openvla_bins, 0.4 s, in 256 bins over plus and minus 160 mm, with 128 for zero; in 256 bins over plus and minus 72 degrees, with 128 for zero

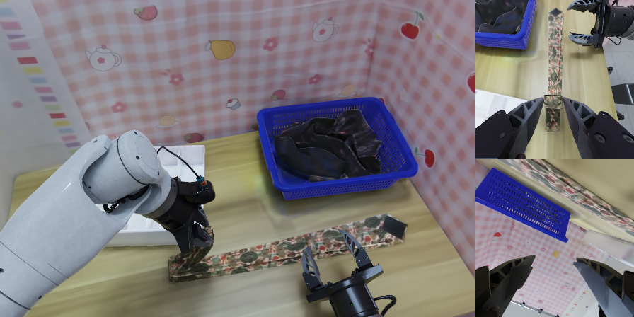R 175 168 745, -27 -75 60, -87 45 18, 70. L -60 141 713, 43 50 75, 23 75 -62, 31. Camera 800, 0 -63 -78

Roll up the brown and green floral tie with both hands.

128 128 128 128 128 128 225 161 116 126 129 128 126 67
